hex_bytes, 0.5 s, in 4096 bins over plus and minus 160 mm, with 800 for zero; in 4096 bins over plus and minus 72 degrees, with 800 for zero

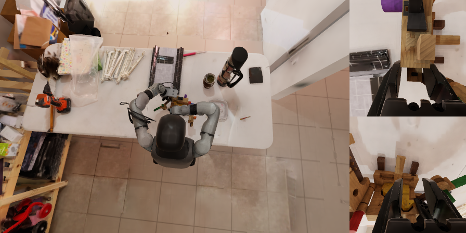R -10 941 233, -9 98 16, -100 -10 2, 30. L -24 959 338, 50 86 -10, -23 2 -97, 32. Camera 1044, -1 98 21, 100 1 0

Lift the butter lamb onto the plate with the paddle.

7AD76088B8857E08A9A24800800800800800800CAB
